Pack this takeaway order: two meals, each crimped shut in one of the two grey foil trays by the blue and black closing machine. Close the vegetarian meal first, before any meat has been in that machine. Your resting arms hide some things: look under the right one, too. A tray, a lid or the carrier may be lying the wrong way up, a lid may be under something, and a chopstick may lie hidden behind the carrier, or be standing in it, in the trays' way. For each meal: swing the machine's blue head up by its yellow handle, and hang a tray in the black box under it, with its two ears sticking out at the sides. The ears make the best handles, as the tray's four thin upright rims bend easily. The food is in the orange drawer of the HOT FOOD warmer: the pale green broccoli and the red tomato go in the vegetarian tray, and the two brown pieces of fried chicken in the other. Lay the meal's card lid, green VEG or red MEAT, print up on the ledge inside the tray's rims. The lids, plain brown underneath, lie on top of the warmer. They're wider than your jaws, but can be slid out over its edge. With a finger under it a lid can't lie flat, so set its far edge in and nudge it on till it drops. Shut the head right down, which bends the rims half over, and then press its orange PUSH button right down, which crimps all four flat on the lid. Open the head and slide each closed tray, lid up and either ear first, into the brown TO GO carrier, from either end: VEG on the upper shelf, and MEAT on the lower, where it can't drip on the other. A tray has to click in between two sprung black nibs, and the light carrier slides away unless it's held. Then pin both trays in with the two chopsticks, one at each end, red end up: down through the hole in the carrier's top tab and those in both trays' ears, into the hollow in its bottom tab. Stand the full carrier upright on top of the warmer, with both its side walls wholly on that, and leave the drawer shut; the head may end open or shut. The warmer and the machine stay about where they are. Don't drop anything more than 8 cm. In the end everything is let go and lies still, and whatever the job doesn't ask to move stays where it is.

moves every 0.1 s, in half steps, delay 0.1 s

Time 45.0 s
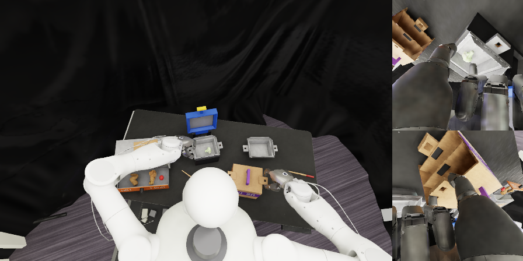C562 R590776325473596505484500401037e631694233 L488774361525596485512512599038e407693302

L381512437511500506500
L383512439511502506500
L388518442509502504500
L392524441509500504500
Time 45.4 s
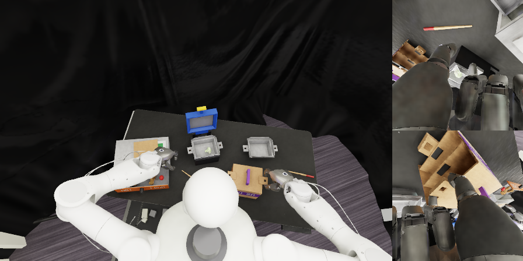C562 R590776325473596505484500401037e631694233 L466777349521598492513505599038e392694284

L417536454507500505500
L438546468507500505500
L466548483
L484546491
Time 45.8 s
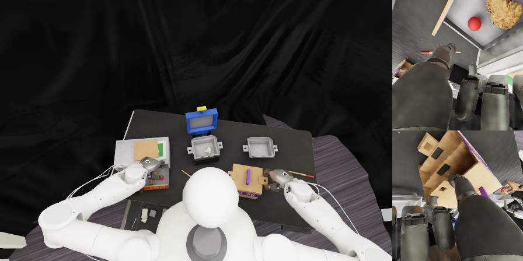C562 R590776325473596505484500401037e631694233 L450785340517598497514501599038e384699268

L495526497
L500506500
hold
hold
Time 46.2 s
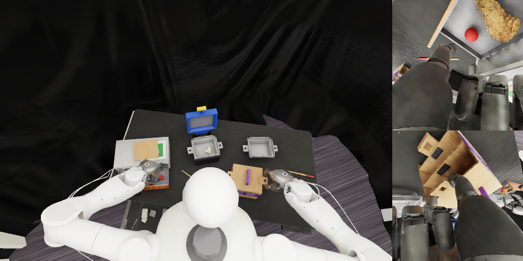C562 R590776325473596505484500401037e631694233 L449790339517598497514501599038e384700269

hold
R500502500 L500516500
R500504500 L498532500502502502500
L500542500
L500544500
L500540498
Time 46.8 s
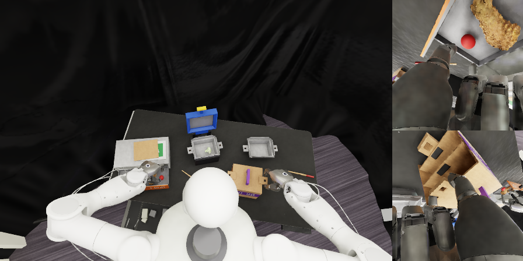C562 R590777326472596505484500401037e631694234 L449796340517599498515499599038e386700274

L500536498
L502532498
L502530498
L500518500500500500463
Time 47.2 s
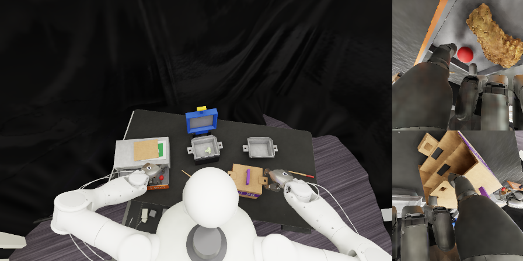C562 R590777326473596505484500401037e631694234 L449804339517599498515500599038e388702279

L500504500500500500463
L500500500500498500484
L500500500500498500484
L500500500500500498484
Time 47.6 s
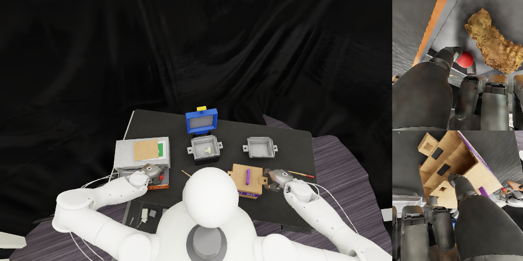C562 R590777325473596505484500401037e631694234 L448805339516599498514500599019e389703280

hold
hold
hold
hold
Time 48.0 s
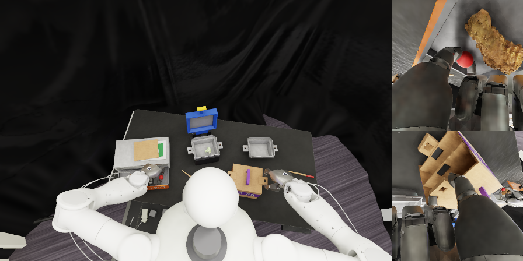C562 R590777325473596505484500401037e631694234 L449805339517598498514500599019e388702278

L500478500
L500458500
L500432500
L500414500
L503414505
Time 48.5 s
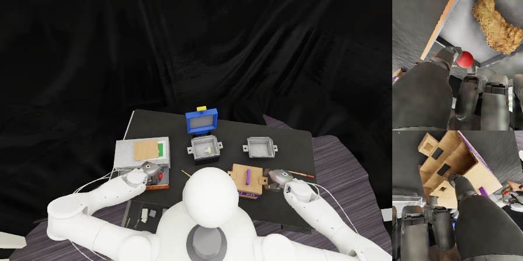C562 R590777325473596505484500401037e631694234 L449794339517598497514500599019e386700273

L508418511
L527434521
L541450532
L567466549
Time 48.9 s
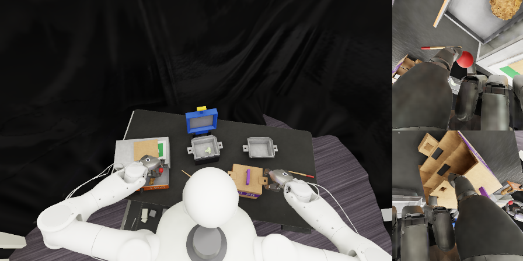C562 R590777325473596505484500401037e631694234 L454777344518598498514500599019e386697272

L587476564500502502490
L603484571
L609488573500504500490
L612488575
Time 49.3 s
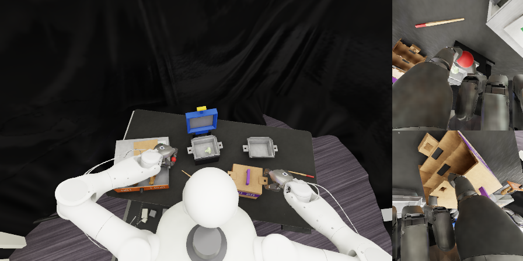C562 R590777325473596505484500401037e631694234 L472774357517598498515500599019e396692290

L612488575
L602496569498504502490
L592504560
L570520543
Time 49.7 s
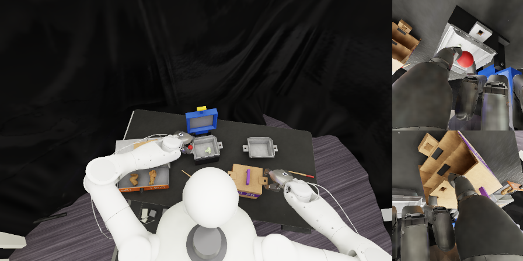C562 R590777325473596505484500401037e631694234 L496772375517599497516500599019e416692309

L551536530
L530544516
L515546505
L504526501e516504507
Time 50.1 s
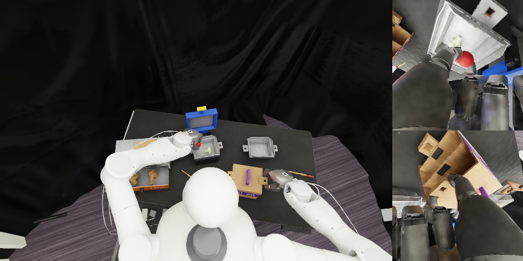C562 R590777325473596505484500401037e631694234 L503779379517599497517500599019e426696314

L502506500e509492502
hold
hold
hold
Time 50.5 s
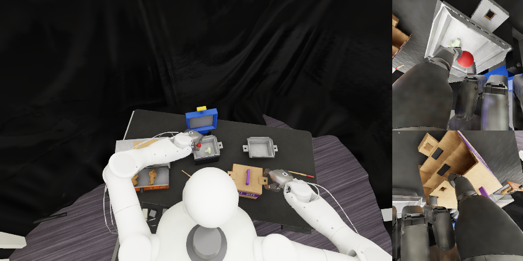C562 R590777325473596505484500401037e631694234 L503781379517599497517500599019e428697315

L500516500
L500532500
L500546498
L500550498
L500542498
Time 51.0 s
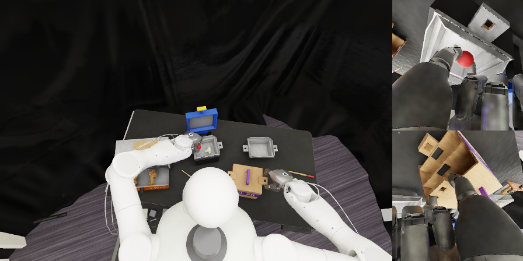C562 R590777325473596505484500401037e631694234 L503790379517599497517500599019e430701316

L500532500
L500518500500500500516
L500506498500502500516
L500500500500502500514
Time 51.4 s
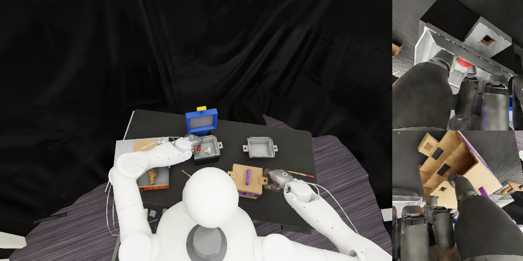C562 R590777325473596505484500401037e631694234 L503794379517599497517500599028e431704316

hold
hold
hold
hold
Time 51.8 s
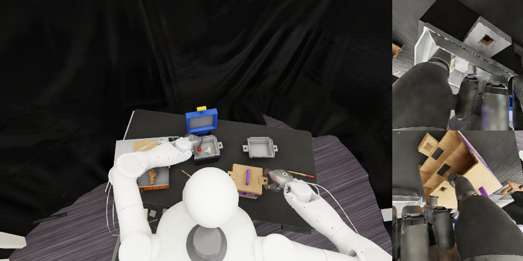C562 R590777325473596505484500401037e631694234 L503794379517599497517500598030e431703316

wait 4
L500478500
L500458500
L498432502502498500468
L498414500500498500468
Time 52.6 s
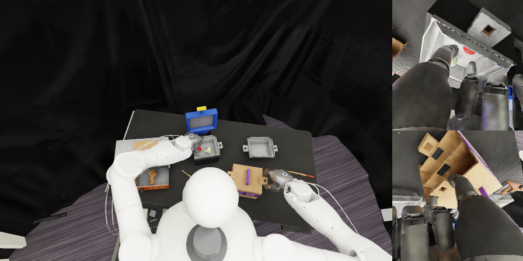C562 R590777325473596505484500401037e631694234 L503785379517599497518500598008e428699315

L485426487499496496493
L472448471498494492500
L445472444495492487500
L426488421493492485500e408476442
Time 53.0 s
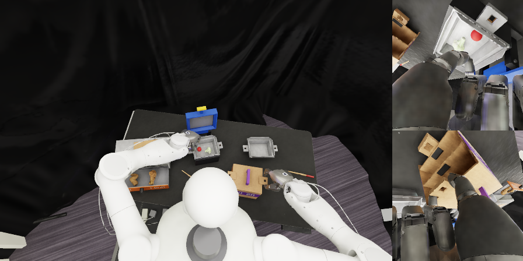C562 R590777325473596505484500401037e631694234 L499774373521598496515501599000e419692310

L412504410493492485500e405486428
L411512406492494483500
L409522405494496483500
L411524404494496483500
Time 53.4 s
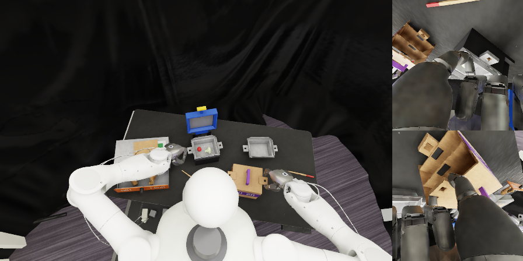C562 R590777325473596505484500401037e631694234 L481776353532594491512505599000e400692294

L411524404495494485500
L411526406497494484500
L409528409497494486500
L407530409498494488500
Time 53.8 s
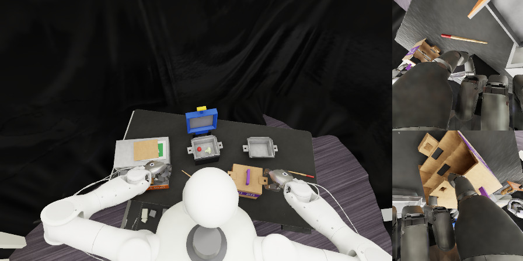C562 R590777325473596505484500401037e631694234 L462782332542590489510507599000e385700265

L406534411498490492500
L406538413499486496500
L403544418502482500500
L400550423503478504500
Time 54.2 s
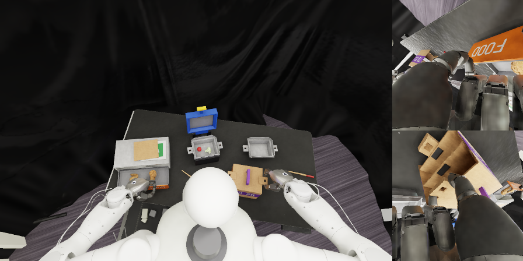C562 R590777325473596505484500401037e631694234 L442789314547588492504507600000e385711230

L400554431502474508500e518464439
L398556440502470512500e506452470
L413550467502474510500
L429542492502476508500
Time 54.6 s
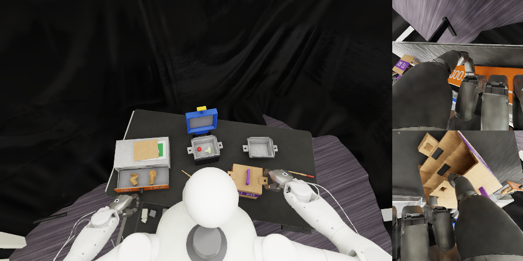C562 R590777325473596505484500401037e631694234 L420801301542591503484505599000e389707217

L456524525501482504500e480490543
L479510545500490502500e471484565
L491504547
L494500542
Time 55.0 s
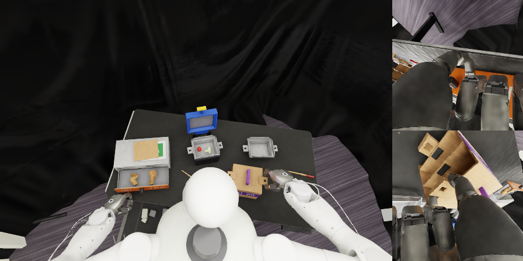C562 R590777325473596505484500401037e631694234 L412806306538592507473503596000e386706224

L496500550
L496500558e484498562
L495500573e484494579
L494500581
